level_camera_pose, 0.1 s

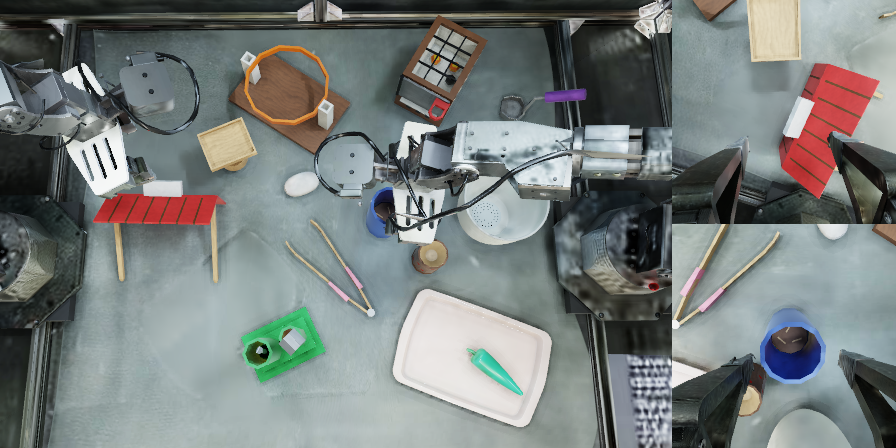R 94 721 188, -25 97 0, 7 1 100, 64. L -248 663 238, 24 97 10, 39 0 -92, 65. Camera 845, 2 98 21, 100 -2 0
R523680297475597500507501600064 L438666309524597510539500408065

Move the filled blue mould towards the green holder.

R523680297474596501507501600065
